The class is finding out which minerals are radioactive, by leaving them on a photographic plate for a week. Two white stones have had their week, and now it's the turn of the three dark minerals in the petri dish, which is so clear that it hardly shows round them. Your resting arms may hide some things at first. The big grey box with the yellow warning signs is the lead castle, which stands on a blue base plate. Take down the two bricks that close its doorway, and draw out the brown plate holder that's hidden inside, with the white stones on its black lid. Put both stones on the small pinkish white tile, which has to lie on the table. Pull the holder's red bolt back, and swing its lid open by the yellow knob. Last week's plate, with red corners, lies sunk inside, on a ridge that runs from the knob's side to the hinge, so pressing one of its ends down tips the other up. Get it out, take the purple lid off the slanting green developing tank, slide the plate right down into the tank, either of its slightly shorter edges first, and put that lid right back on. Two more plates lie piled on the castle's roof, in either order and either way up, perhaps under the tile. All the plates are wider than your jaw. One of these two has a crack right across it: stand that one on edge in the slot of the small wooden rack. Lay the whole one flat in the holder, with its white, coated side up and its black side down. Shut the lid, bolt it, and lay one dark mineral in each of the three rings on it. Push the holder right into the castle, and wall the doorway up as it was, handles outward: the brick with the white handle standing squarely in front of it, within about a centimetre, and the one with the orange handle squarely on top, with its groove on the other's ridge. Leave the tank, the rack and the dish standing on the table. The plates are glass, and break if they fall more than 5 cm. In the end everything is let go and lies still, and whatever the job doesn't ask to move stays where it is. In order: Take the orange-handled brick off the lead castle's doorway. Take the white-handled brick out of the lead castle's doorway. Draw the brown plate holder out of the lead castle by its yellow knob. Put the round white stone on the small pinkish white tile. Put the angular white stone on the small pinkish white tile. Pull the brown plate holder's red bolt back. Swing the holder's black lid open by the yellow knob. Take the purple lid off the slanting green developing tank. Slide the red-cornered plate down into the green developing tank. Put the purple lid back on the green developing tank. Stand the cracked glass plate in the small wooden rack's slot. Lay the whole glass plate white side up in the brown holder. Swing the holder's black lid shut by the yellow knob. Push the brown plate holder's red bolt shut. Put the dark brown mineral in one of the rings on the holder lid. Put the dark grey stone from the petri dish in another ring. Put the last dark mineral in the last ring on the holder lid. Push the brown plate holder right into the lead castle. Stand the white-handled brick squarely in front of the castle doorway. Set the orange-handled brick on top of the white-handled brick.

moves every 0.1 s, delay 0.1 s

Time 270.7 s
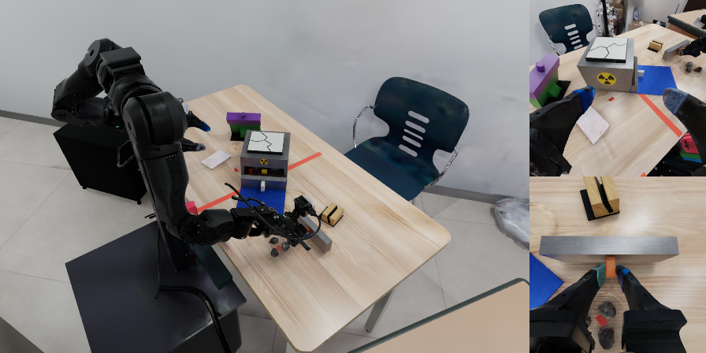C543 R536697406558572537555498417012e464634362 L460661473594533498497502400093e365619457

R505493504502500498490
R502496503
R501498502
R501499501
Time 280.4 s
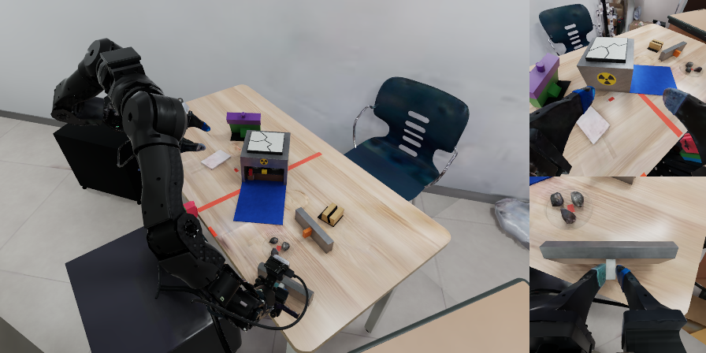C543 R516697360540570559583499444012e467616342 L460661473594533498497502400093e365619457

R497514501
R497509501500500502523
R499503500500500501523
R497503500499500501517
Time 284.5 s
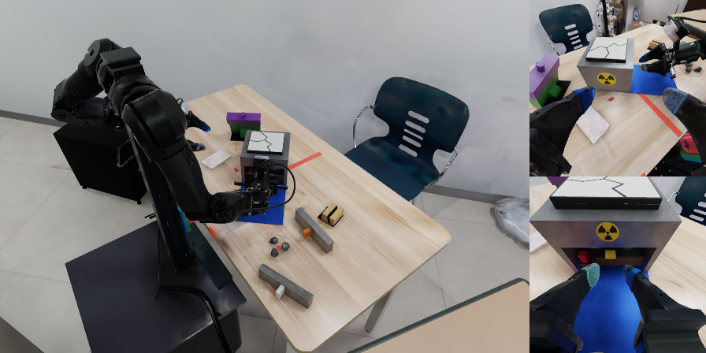C543 R504688460510536593599500489033e472637377 L460661473594533498497502400093e365619457

hold
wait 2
R500504510
R501509520
R501509525
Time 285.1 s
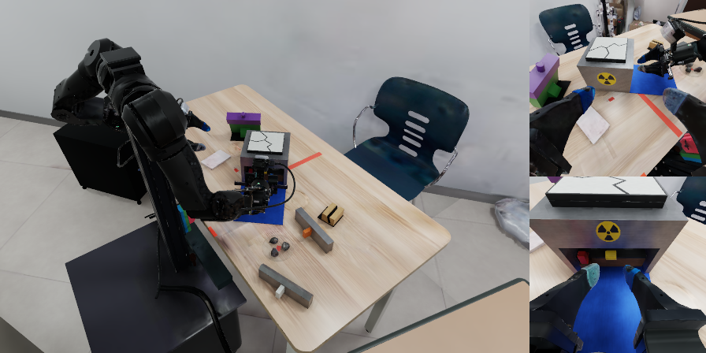C543 R504690464510536593599500489033e473637381 L460661473594533498497502400093e365619457

R503510523
R503506512499500500467
R501502503499500500467
R501501499499500500481
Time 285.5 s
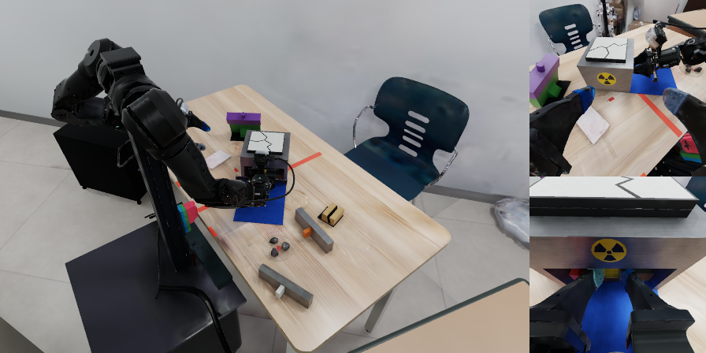C543 R504691471510536593599500490019e474637390 L460661473594533498497502400093e365619457

R500501499500500500483
R500501498500500500483
R500502498499500500483
R500501499
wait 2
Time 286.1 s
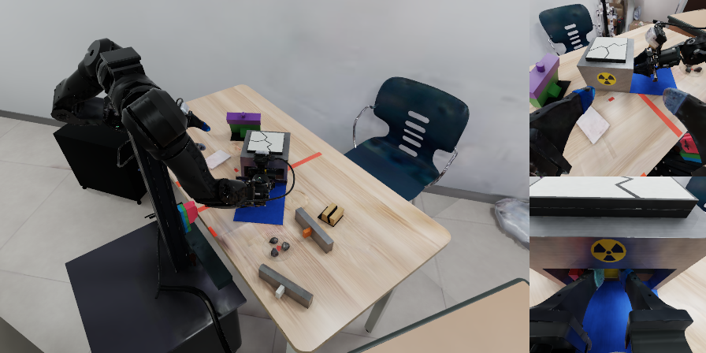C543 R504691471510536593599500490018e474637389 L460661473594533498497502400093e365619457

hold
R500500490
R499500481
R497502469
R496501465
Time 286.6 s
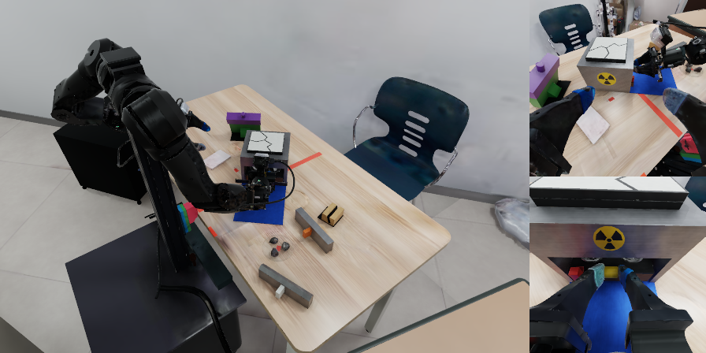C543 R504691466510536593599499490018e474637384 L460661473594533498497502400093e365619457

R495501462
R495501462
R495501461
R495501461
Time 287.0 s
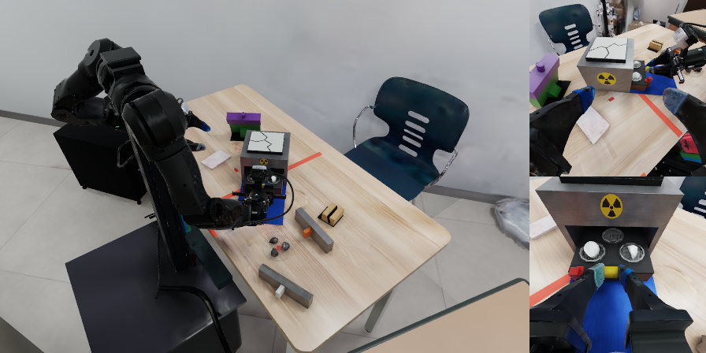C543 R502691449510536593599499490018e472635371 L460661473594533498497502400093e365619457

R495501461
R496502462
R496502462
R496502462
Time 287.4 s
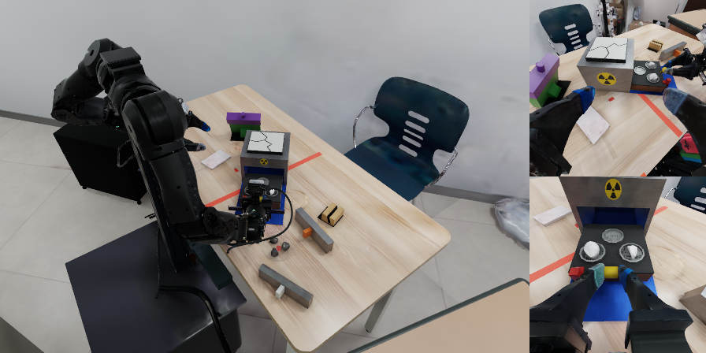C543 R501691434510536593599499490018e470632361 L460661473594533498497502400093e365619457

R496502468
R497502476
R498501488500501500519
R499502494500501500519
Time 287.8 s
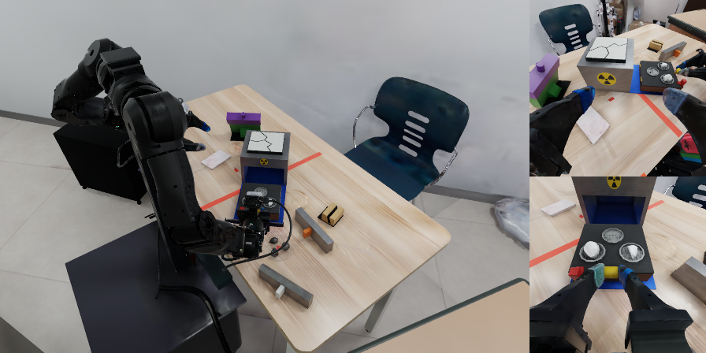C543 R500691425510536593600499490019e470629356 L460661473594533498497502400093e365619457

R500501498500500500515
hold
hold
hold
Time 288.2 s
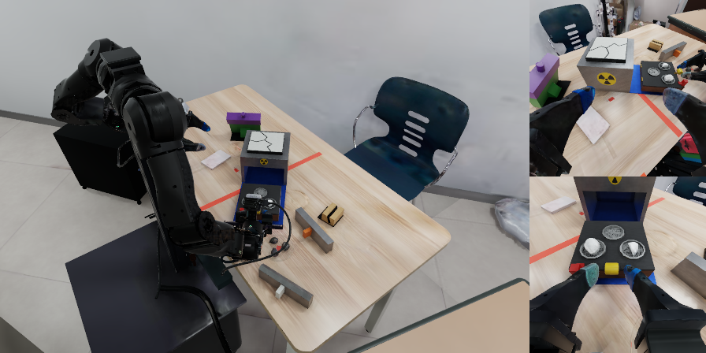C543 R499692424510537593599499490035e469628355 L460661473594533498497502400093e366619456

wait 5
R499493493 L505503494500500504460
R499487484 L510507487500501507460
R498485475 L520510475501502511470
R496486472 L525515468501502516488
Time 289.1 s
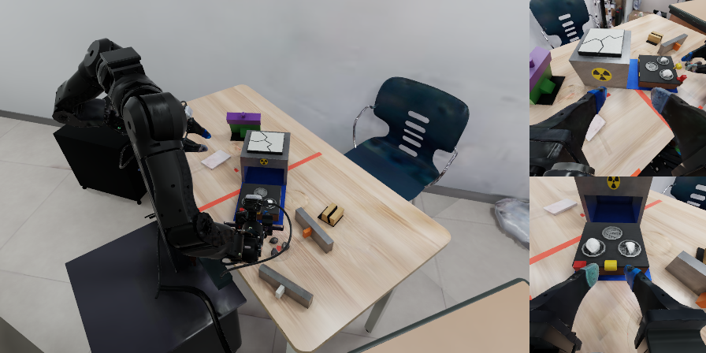C543 R499688419510537593599499490035e469625351 L463666468589546497496502400052e369623455

R496488474 L532515460501502518500
R496491478 L536517458501502520500
R498495488 L538517455500503520500
R499498496 L538518456501503520500
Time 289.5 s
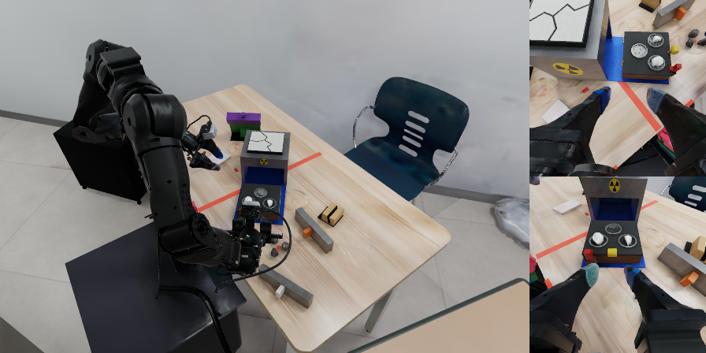C543 R498685410509537592600499490035e469620346 L475675451570571496492501400049e384634448

L533518460501502519500
L530516464501502517500
L521513475501502512500e542507505
L515509483500501508500e530504514
